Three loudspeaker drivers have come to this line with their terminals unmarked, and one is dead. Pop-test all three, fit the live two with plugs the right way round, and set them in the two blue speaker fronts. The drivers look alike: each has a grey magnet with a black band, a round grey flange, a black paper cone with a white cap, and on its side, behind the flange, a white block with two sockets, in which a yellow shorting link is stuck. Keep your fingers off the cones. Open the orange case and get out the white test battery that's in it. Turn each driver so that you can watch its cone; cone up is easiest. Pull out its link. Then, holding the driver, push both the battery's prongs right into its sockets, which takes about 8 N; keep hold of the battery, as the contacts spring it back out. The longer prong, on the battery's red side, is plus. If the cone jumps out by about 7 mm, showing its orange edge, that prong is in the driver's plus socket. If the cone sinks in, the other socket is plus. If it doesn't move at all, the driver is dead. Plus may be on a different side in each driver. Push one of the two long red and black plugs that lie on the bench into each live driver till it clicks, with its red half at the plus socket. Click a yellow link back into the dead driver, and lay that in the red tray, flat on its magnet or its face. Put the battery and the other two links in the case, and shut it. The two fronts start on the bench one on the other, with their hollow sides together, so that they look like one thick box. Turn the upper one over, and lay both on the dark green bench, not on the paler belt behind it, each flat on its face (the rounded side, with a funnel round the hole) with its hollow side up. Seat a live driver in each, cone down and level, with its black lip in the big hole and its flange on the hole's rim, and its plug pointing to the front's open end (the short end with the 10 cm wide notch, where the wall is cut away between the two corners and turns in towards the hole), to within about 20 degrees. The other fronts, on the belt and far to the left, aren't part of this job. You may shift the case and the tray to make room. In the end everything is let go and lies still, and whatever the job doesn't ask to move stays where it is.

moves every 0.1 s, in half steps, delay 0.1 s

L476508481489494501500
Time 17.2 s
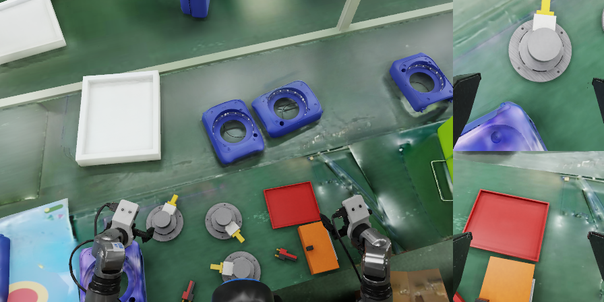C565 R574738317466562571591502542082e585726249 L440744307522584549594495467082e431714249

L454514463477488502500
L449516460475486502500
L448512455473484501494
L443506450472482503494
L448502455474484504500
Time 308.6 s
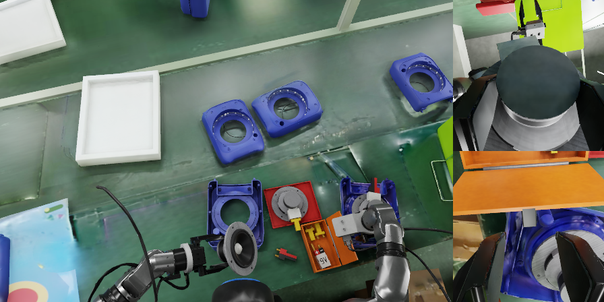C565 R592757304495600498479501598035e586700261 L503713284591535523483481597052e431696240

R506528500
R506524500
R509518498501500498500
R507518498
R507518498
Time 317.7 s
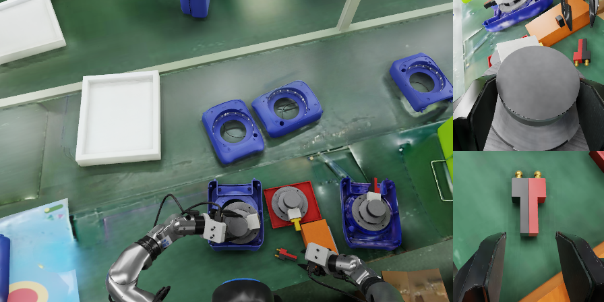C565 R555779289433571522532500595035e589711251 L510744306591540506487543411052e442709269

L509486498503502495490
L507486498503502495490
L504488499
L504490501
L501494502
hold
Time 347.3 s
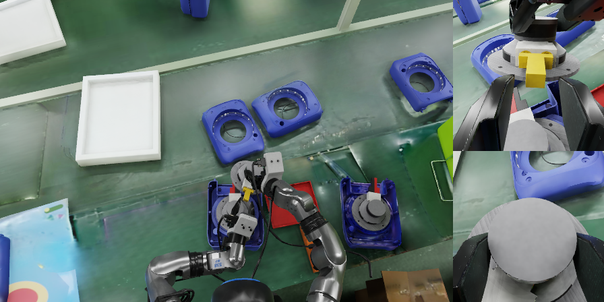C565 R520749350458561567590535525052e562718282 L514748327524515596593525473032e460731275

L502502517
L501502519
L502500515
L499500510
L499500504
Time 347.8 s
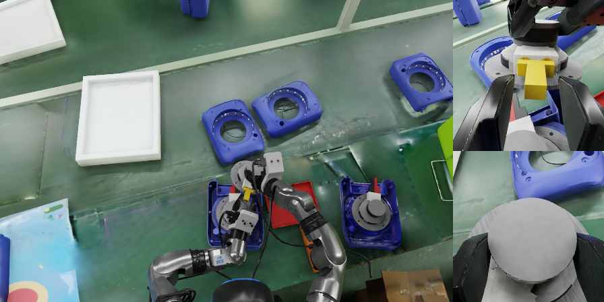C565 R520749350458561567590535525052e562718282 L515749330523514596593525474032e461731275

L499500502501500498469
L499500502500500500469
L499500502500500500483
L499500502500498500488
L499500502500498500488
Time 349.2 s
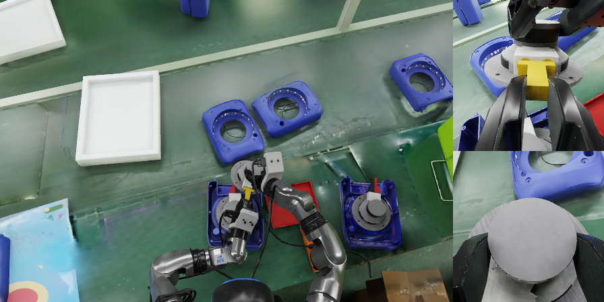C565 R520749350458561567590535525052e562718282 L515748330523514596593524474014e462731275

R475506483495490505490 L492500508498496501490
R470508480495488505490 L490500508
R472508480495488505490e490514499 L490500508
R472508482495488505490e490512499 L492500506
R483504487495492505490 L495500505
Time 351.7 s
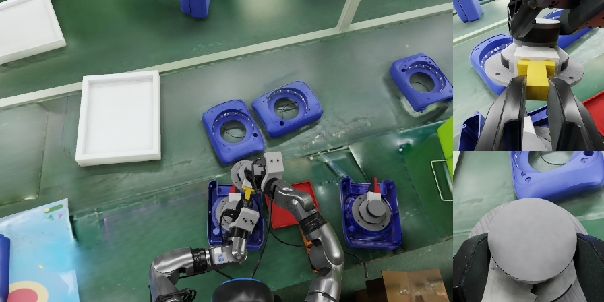C565 R520749350458561567590535525052e561719282 L515748330522516596594524474015e462731276

L501500498500502500514
R510496509504506501490 L505498497
R511496507502506501490 L505498495
R507500504 L505500497
R506500502
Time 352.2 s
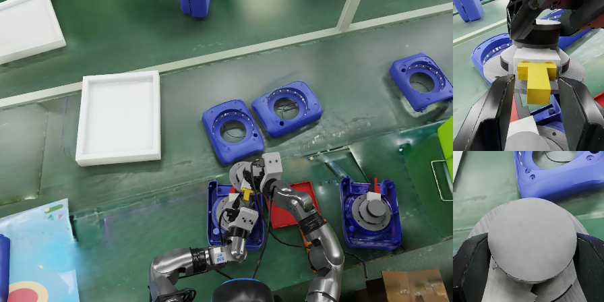C565 R519749349457561566590535526052e561719282 L514748331522516596593525474031e462730276

hold
hold
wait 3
L493496478
L489492454
L478488434498500499517
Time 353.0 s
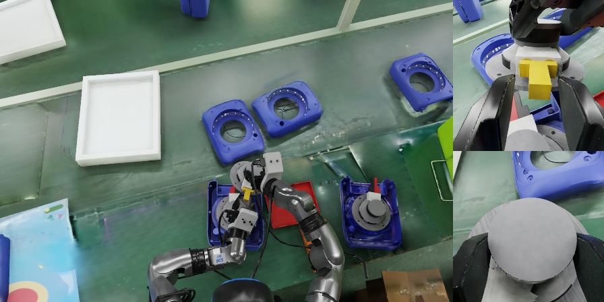C565 R520749349457561567590535525052e561719282 L514748329522516596593525474031e460730275

L471484428499500498517
L478486449499500498509
R527512493502508492490 L476480458500502500513
R555522486506516485490 L462474463499502502513e458496472
R554518485508516486490 L459476466499502502507e456498470
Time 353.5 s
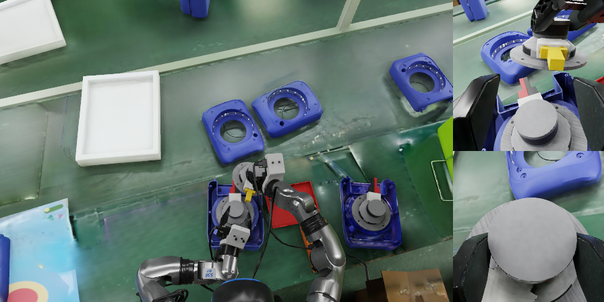C565 R526752348464564569593531520052e564720280 L506744317521516596594525475059e453729272

R548504484510516486490 L483482479
R557502480508516484490 L500486492
R564504478508518484490 L503498497
R560504475508518484490e531520463
R561506473508518484490e527522460
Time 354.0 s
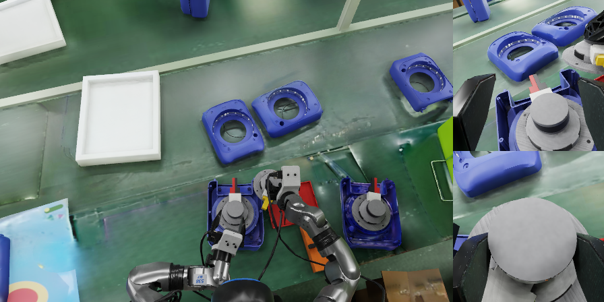C565 R538756343481564574598520508052e571724273 L503741314523516596593524474060e449729269

R562504475510518484490 Le501514490
R559510478511518480490 Le501516490
R546516481511518482490
R540518482509518482490 L500496500
R528510489507512487490
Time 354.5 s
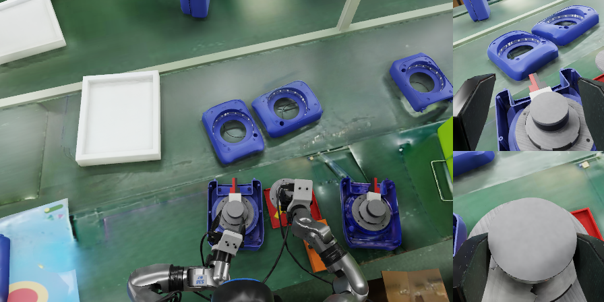C565 R551760337499563578600508495052e576728266 L503741314522516596593524474060e449731268

R514516493506506491490
R505522497504504493490
R503524497504504493490 Le501516490
R505524497502504492490 Le503516488
R505522497502502494490
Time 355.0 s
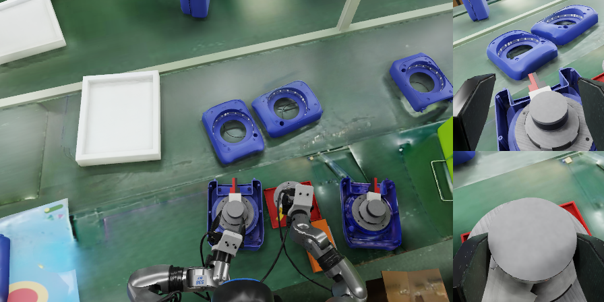C565 R553765335507560580599504489052e575731263 L503742314522517596593524474060e449732267

R503520497502502494490 L502496501
R503520495502502494490
R503520497502502494490
R503514497
R502508499
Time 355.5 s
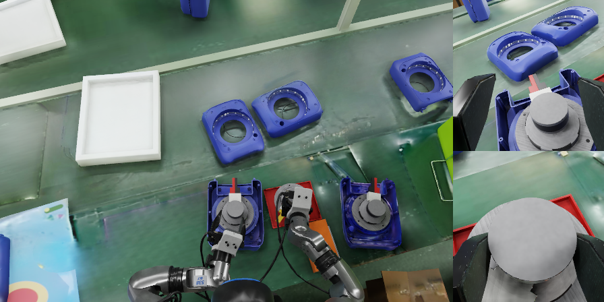C565 R554768335510560580599502487052e574733263 L503741314523516596593525474060e449733266

R501504498 Le502512492
R499504498 Le502510492
R499504498
R499504498
hold
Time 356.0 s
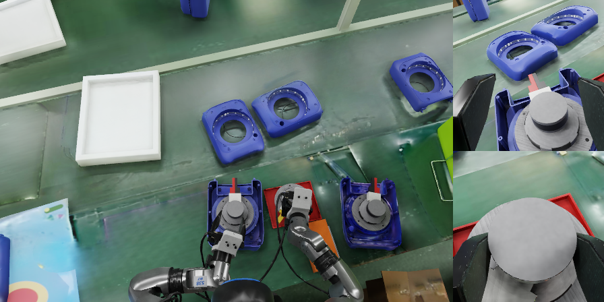C565 R554768335510559580599501486052e574733262 L504741314523516596593524474060e449734265

hold
hold
hold
hold
R498512499
R498522499
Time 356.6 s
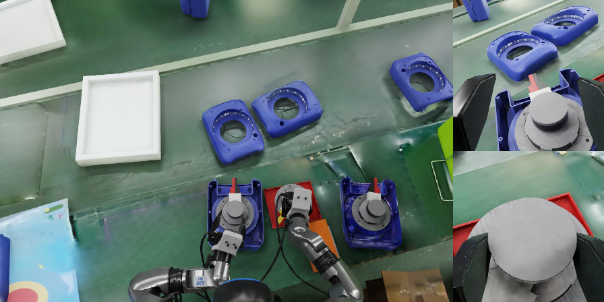C565 R554769335510559580599501487052e574733262 L503741314523516596593524474060e449734265

R502526501
R506516500
R506514502
R504514501
R504518501
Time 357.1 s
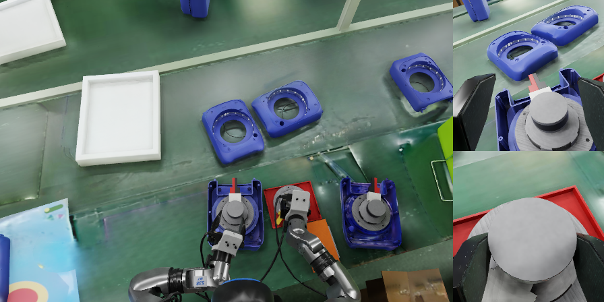C565 R554773335510559580599501487052e572735262 L503741314523516596593524474060e449734265

R504518499
R504518499
R504514499
R502508501
R502504499
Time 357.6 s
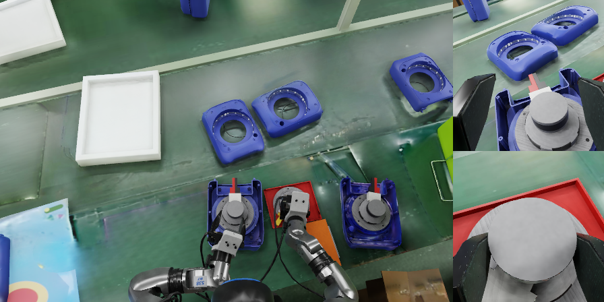C565 R554776335510559580599501487052e572736262 L503741314523516596593524474060e449734265

hold
hold
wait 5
R502502501500500500517
R502502501500500500517
R502502501500500500514
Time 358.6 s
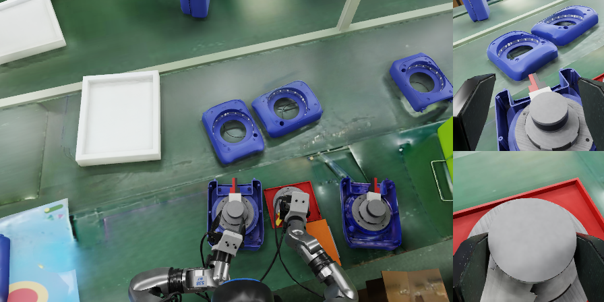C565 R554776335510559580599501487066e572736261 L503741314523516596593524474060e449734265

hold
hold
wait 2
R498478477
R493454455
R499422448499500504500
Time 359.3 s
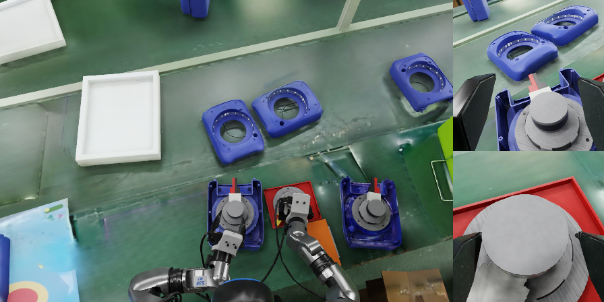C565 R555774331512559580599498486067e574734260 L503741314523516596593524474060e449734265

R506404454498500506500
R538402475
R557408494499496504500
R543442503
R512474501500498506500
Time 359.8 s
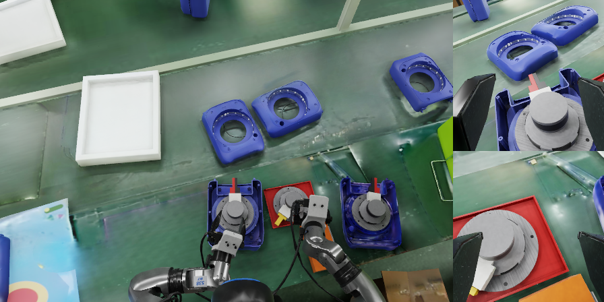C565 R564756326513559580599498486067e584725255 L503741314523516596593524474060e449734265

R494494500500500506500
R498496499
hold
R498496501
hold
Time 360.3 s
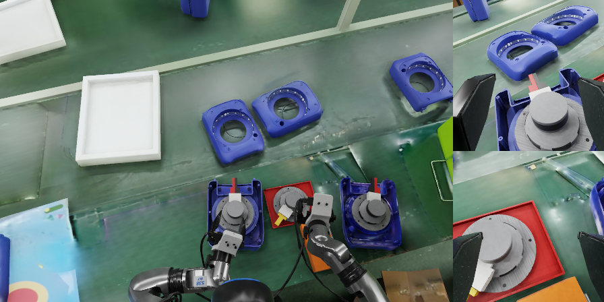C565 R564754326511559580599500487067e585723254 L503741314523516596593524474060e449734265

hold
hold
hold
hold
hold
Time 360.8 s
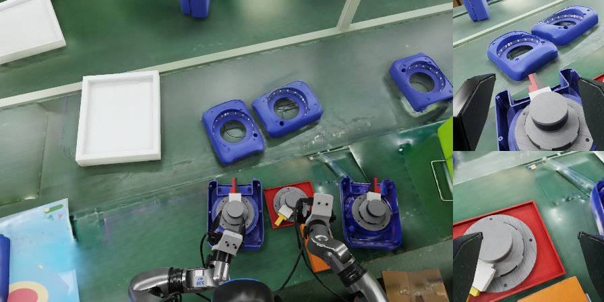C565 R564754326511559580599501487067e585723254 L503741314523516596593524474060e449734265

hold
hold
hold
hold
hold
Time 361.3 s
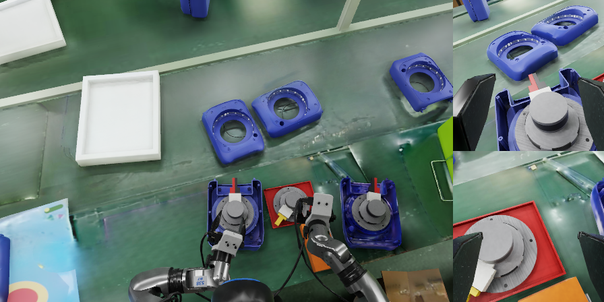C565 R564754327510559580599501487067e585723254 L503741314523516596593524474060e449734265

hold
hold
hold
hold
hold
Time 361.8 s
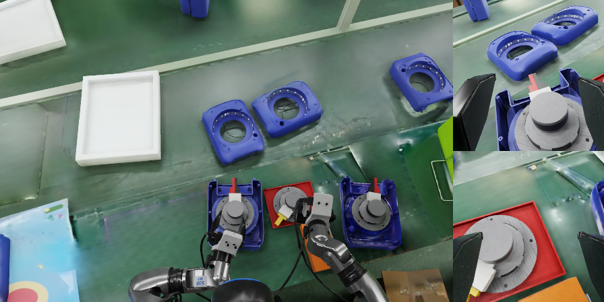C565 R564754327510559580599501487067e585723254 L503741314523516596593524474060e449734265

done
